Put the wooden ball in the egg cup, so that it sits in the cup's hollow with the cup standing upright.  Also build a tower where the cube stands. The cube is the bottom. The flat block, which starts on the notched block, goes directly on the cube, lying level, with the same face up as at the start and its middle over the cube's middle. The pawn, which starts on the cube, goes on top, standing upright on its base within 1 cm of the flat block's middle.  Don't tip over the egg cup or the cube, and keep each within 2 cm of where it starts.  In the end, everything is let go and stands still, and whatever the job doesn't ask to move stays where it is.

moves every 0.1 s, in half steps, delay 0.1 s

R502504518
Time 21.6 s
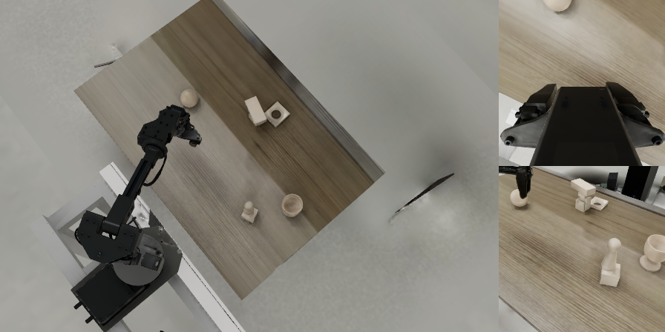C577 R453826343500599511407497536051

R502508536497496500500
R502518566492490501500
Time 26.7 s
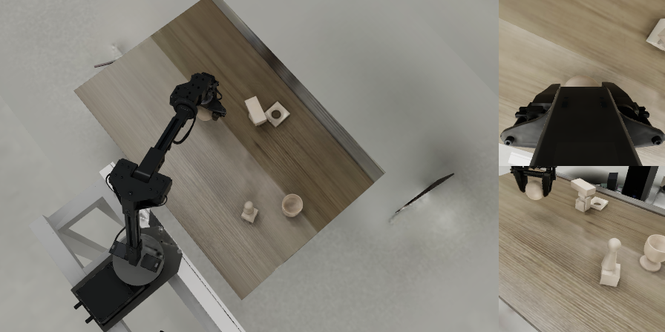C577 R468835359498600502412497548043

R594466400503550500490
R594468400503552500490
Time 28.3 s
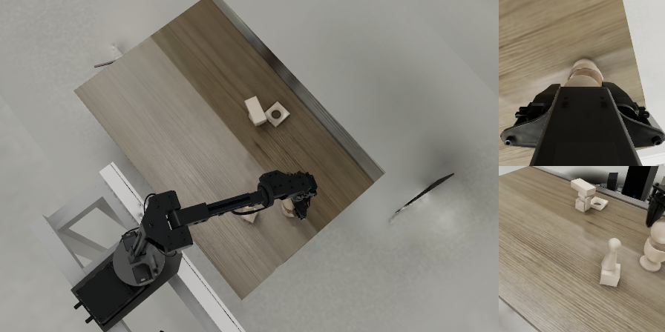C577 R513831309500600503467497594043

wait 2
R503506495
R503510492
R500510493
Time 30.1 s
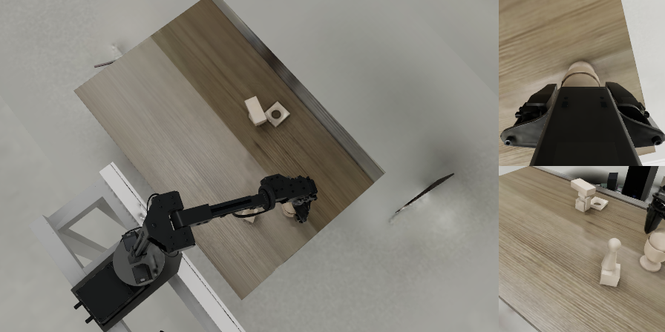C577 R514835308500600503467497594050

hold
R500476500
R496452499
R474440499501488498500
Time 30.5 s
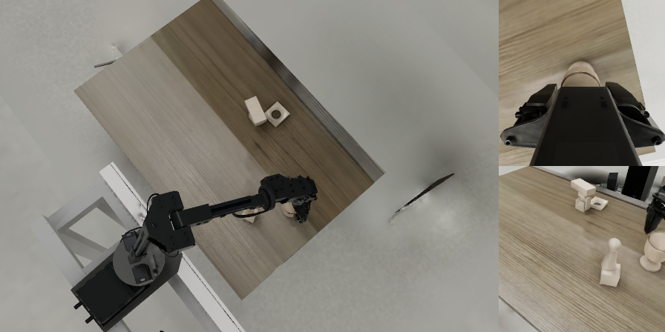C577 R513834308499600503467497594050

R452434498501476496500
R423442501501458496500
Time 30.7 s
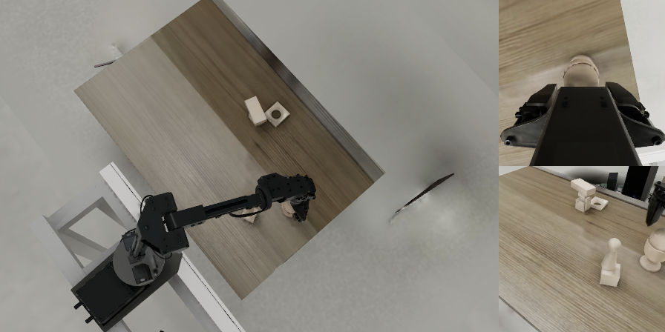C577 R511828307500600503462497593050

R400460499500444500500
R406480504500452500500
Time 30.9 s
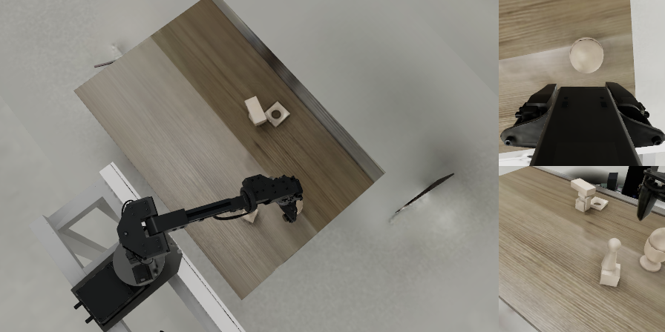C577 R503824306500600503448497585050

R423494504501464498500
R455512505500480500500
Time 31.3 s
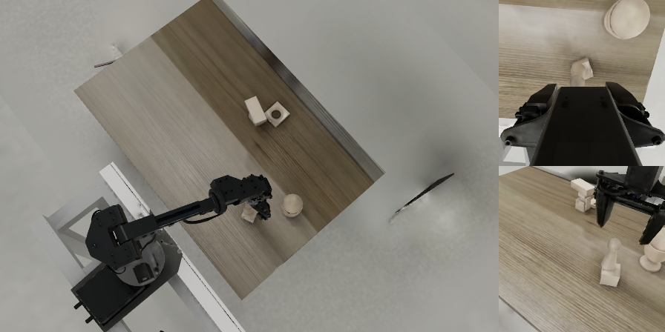C577 R491824305498600502431497573050

R495502504
R499498504
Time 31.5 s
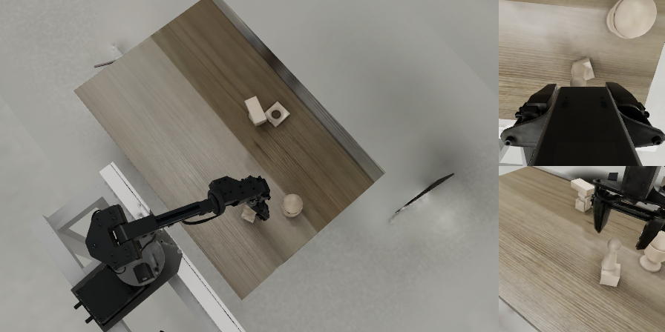C577 R490826305498600502430497572050

R498498503
R497498505
R497498505
R498498503
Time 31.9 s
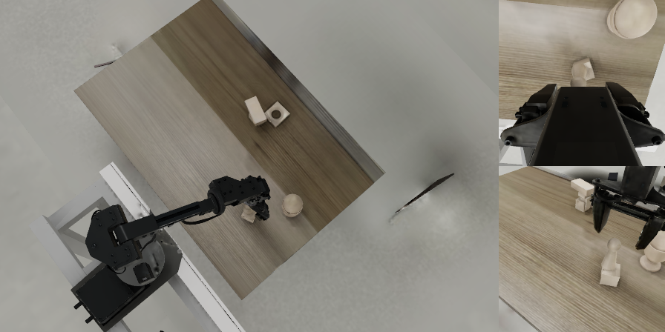C577 R490826305498600502430497572050

hold
hold
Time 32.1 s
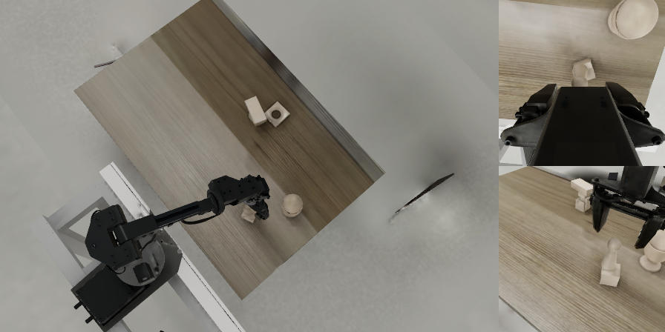C577 R490825306498600503430497571050

hold
R500518503500500500486
R498540503499502502486
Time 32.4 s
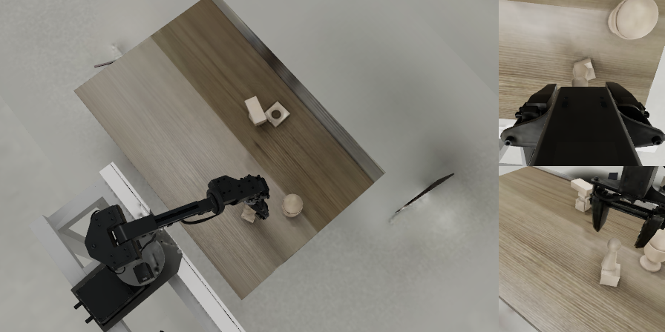C577 R490826306499600503430497571048

R496544502499500502491
R497542500
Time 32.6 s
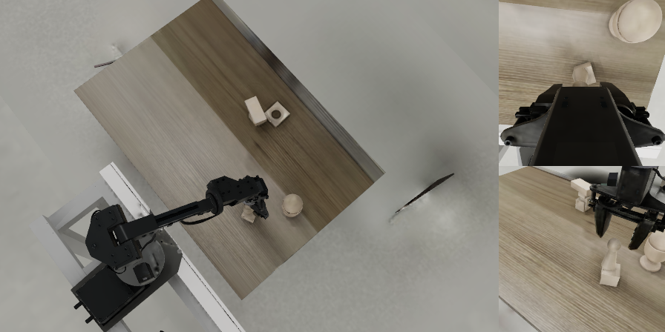C577 R490829306501600504429498571038

R497526500
R498510499
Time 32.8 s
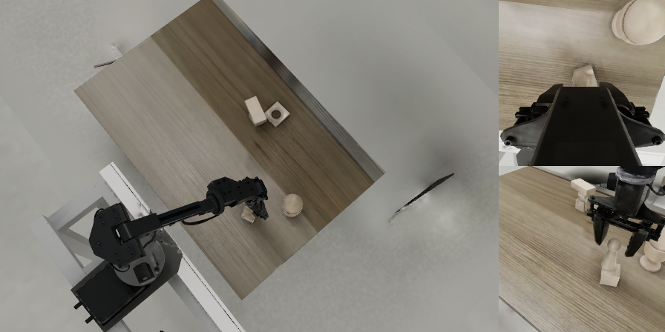C577 R490832306501600504429498571037

hold
R500504500
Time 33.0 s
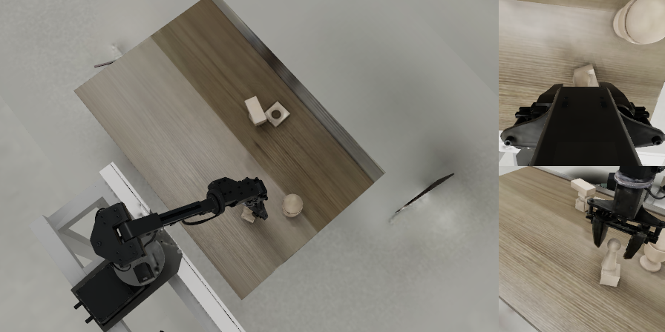C577 R490833306500600503429498571037

R500504500
hold
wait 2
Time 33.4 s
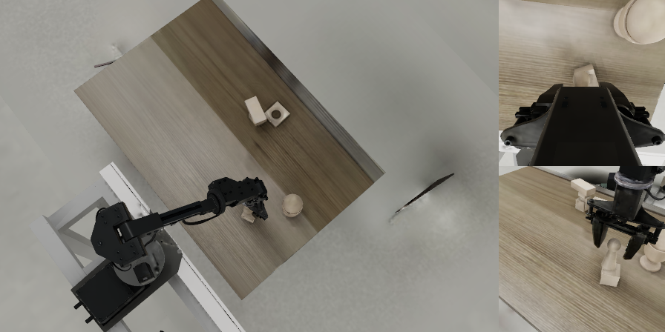C577 R490833306500600503429498571037

hold
hold
R500500500499502502475
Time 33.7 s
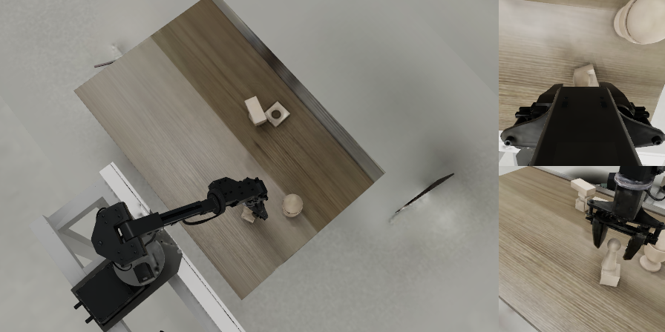C577 R490833306500600503429498571037

R500500500500502500475
R498500499500500500486
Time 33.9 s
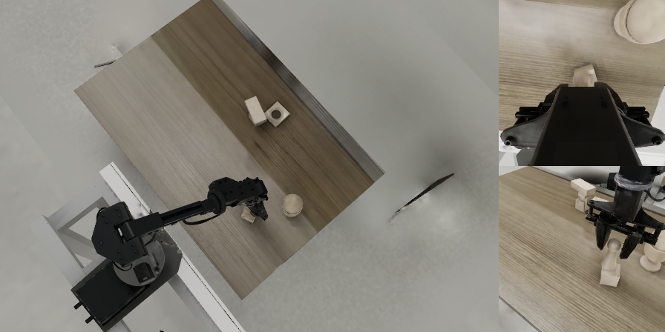C577 R490833306499600503429498571023

R500500500500500500493
R500500500500500500493
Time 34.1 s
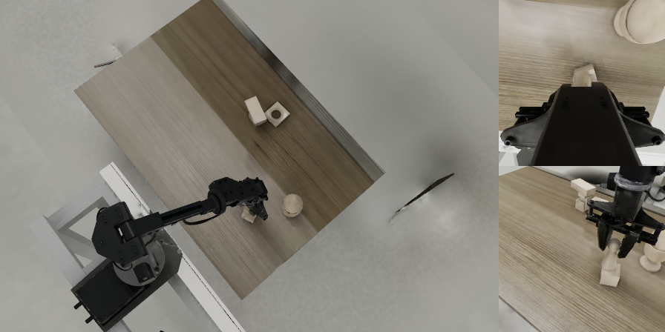C577 R489833306499600503430498571020

R500500500500500500493
R506480509
R511462515
R513458541500494500490
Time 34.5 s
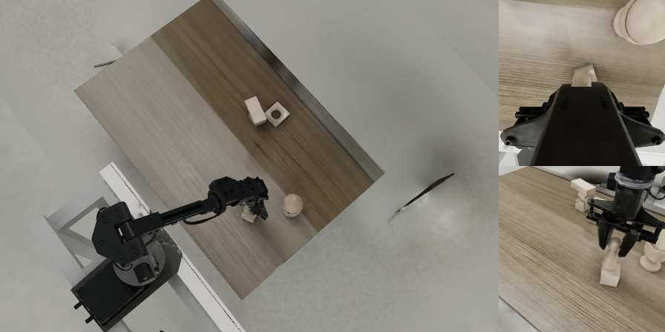C577 R490832307500600503430498571020

R510462561500488500490
R506492563500482500490
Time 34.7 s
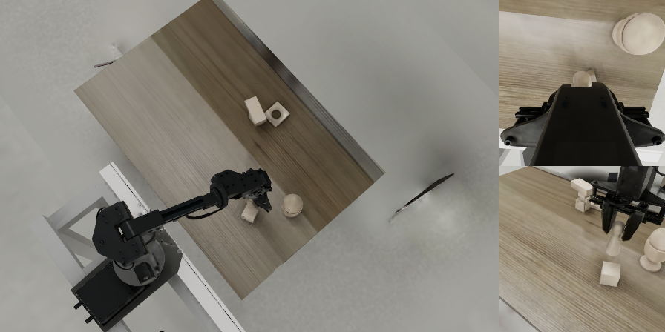C577 R492827311500600503428498570020

R504518557499482502490
R500544537499484502490
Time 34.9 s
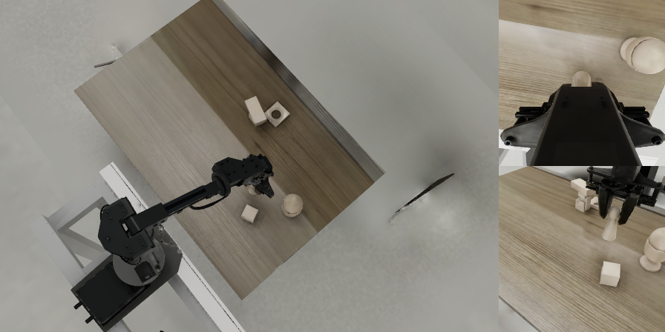C577 R492827317500600503424498565020

R498560520499486502490
R497552508499490502490
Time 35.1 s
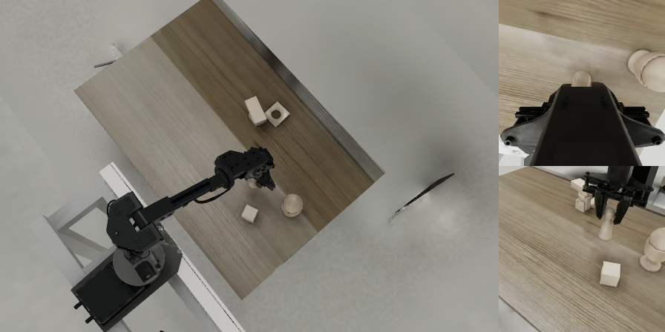C577 R493832321500600504421498561020

R496542499498494503490
R498520499
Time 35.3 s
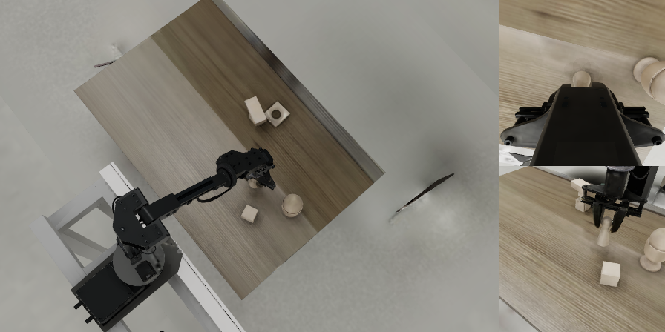C577 R493835321499600503420498560020

R500508500
hold
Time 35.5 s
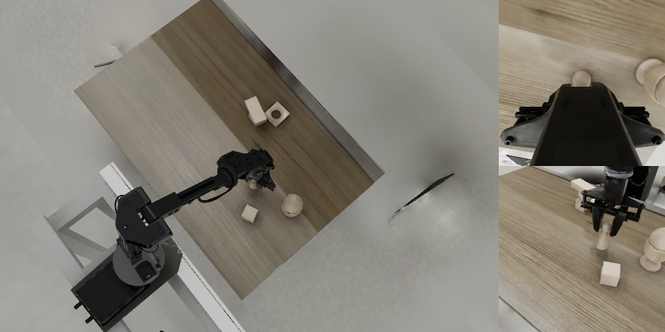C577 R493837321499600503420497559020

hold
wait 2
R499506502
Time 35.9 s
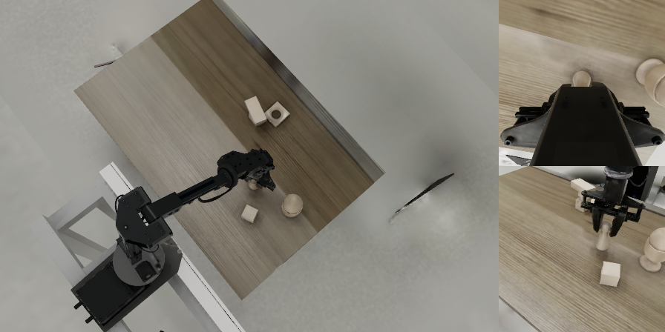C577 R493837321499600503419497559020

R496512502
R496512499
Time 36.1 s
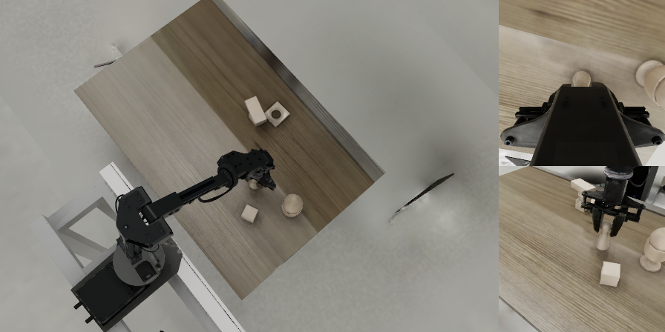C577 R493837322499600503419498559020

R496514499
R497514500
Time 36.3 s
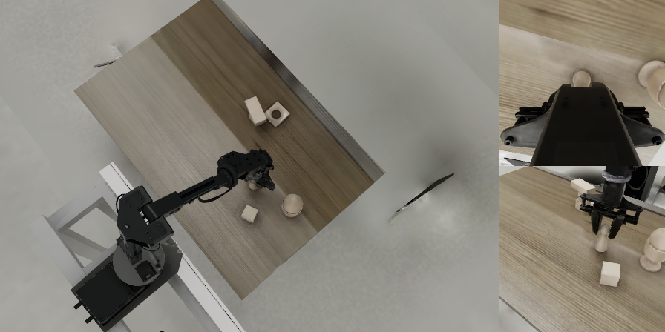C577 R493839322499600503419498559020

R497512500
R497506500
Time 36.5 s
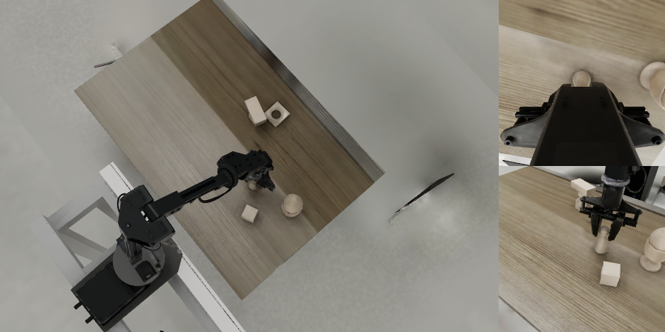C577 R493840322499600503419498559020

R497504500
hold
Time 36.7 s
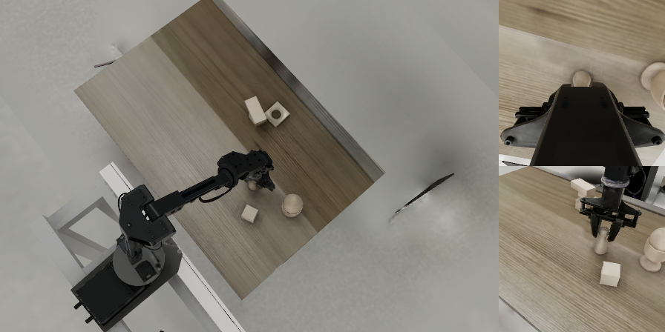C577 R493840322499600503419498559020

hold
R500500500500500500532
R500502500500500500532
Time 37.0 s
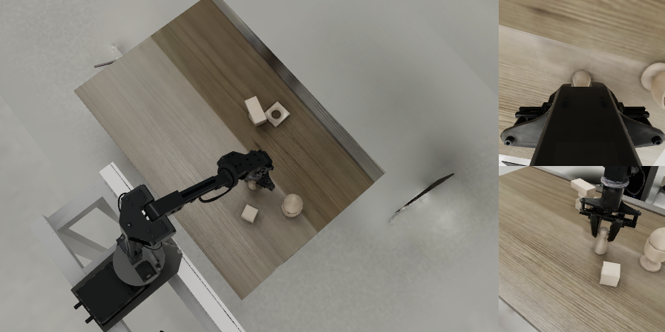C577 R493840322499600503419498558024

R500502500500502500523
R498500499500500500505
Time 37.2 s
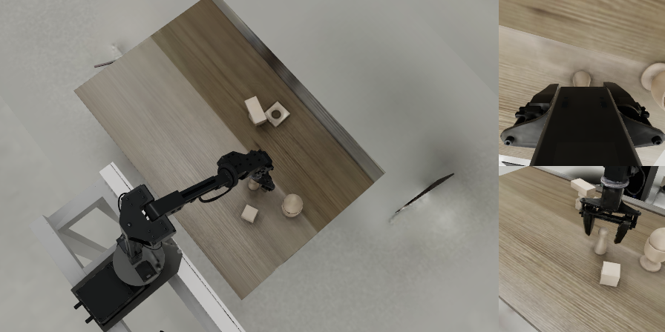C577 R493840322499600503419498558048

hold
hold
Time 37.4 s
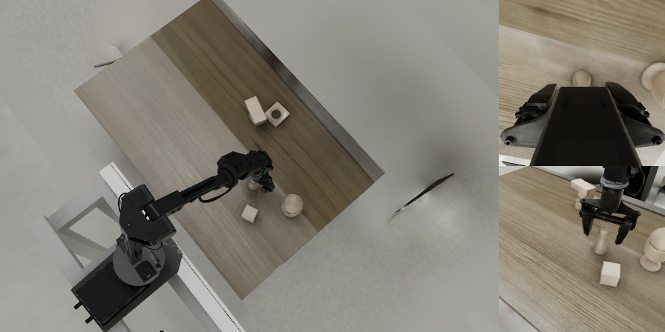C577 R492841322499600503419498558050

hold
R500474500
R500450500
R500428507500486500500
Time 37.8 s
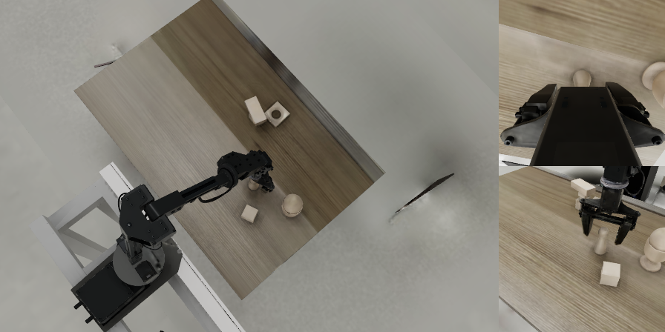C577 R492839321497600501419497558050

R502408514502472497500
R504430542502458497500
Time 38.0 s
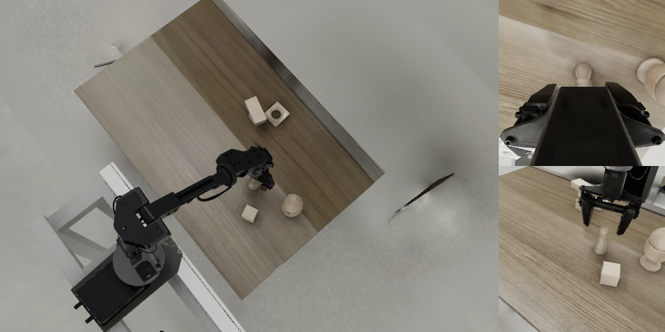C577 R492830322497600502414497551050

R504456570502448497500
R501480592500436500500
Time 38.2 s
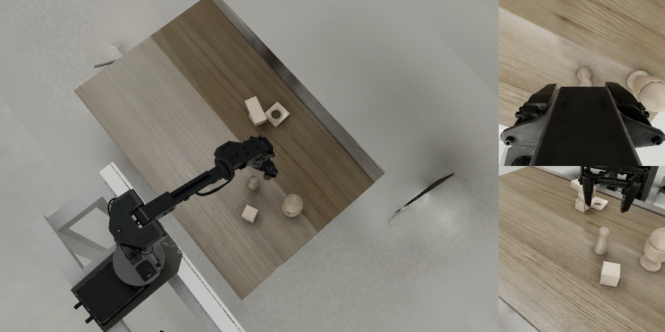C577 R493825327499600503408498539050

R499500598498428503500
R499506605498426503500
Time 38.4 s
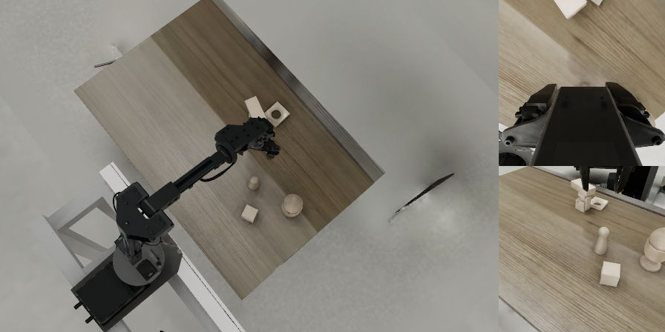C577 R494823338499600503400499508050

R499506608497428500500
R499518595497442500500
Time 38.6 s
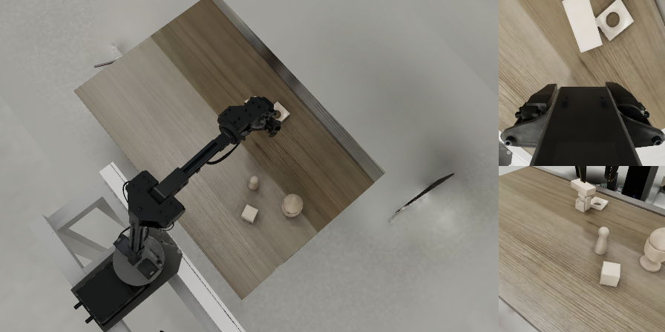C577 R495823346499600503401499488050

R497528584499456502500
R498534548496478502500
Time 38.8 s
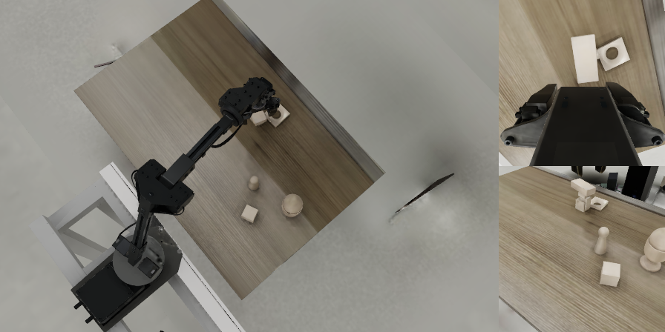C577 R495825358499600503406500466050

R498534520496492502500
R499520504
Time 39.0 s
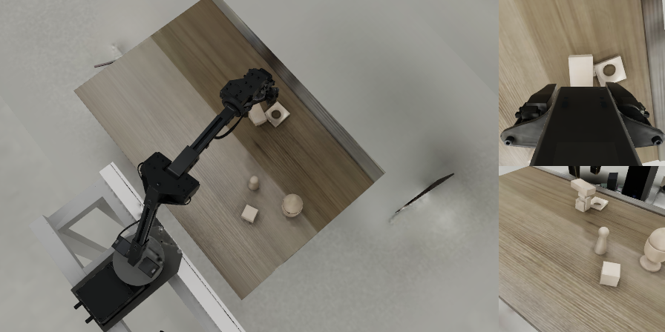C577 R495828360498600501407498463050

R502506501
hold
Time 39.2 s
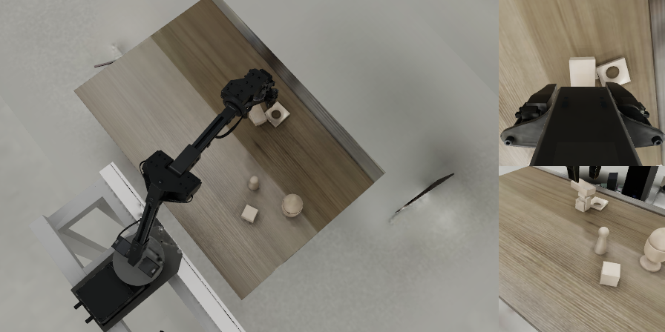C577 R495830360497600500407497463050

hold
R498514499500498500495
R497532500500496500495
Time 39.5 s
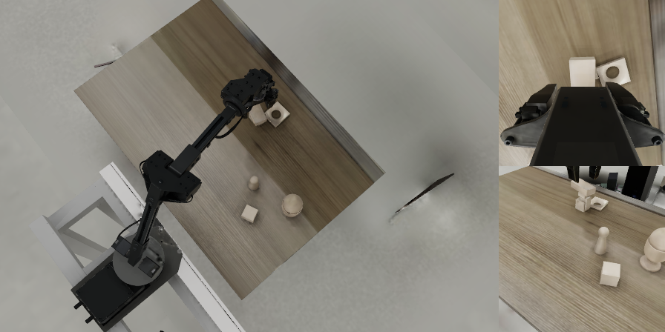C577 R495830360497600501407497463050

R499534502
R497534500
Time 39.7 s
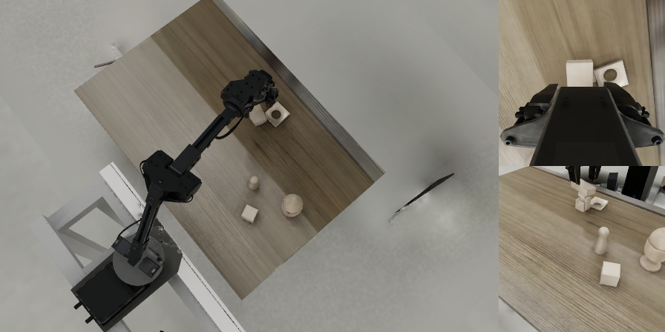C577 R495832361498600502408499462047

R497520500
R498508499
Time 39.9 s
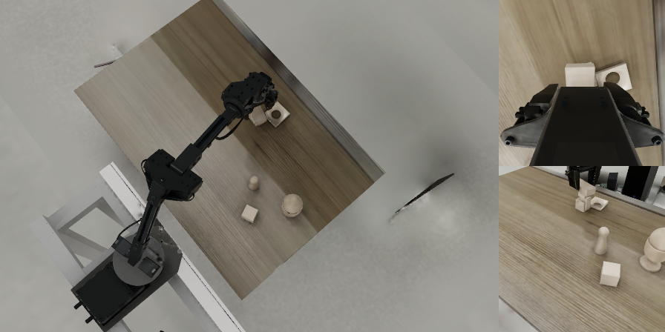C577 R495835361498600501408498462046

hold
hold
